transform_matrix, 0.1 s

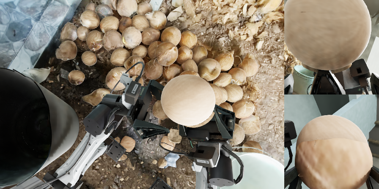R 299 49 690, 7 76 65, 47 -60 65, 81. L 263 95 662, 43 -78 45, -88 -26 39, 98. Camera 200 129 1099, 12 10 -99, 63 -78 0
right matrix: -0.879 0.470 0.074 0.299 -0.256 -0.598 0.759 0.049 0.401 0.649 0.646 0.690; gripper: 0.081
left matrix: 0.186 -0.882 0.433 0.263 0.565 -0.265 -0.781 0.095 0.804 0.390 0.449 0.662; gripper: 0.098

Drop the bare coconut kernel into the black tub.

right matrix: -0.883 0.464 0.071 0.297 -0.256 -0.603 0.756 0.048 0.394 0.649 0.651 0.692; gripper: 0.066
left matrix: 0.179 -0.886 0.429 0.275 0.565 -0.264 -0.781 0.082 0.805 0.382 0.454 0.673
